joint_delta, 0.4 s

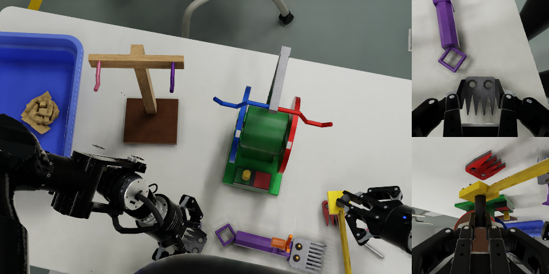R joints 34 -37 14 59 -131 -13 27, 366 -180 94, 37 66 -65, -87 49 -1, 18. L joints -60 18 26 -77 -36 3 20, 217 89 34, -10 -51 -86, -98 19 0, 46. Camera 78 32 1034, 35 9 -93, 25 -97 0

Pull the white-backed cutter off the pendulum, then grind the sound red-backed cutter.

R500506499492500498501482 L506493502508501497501455
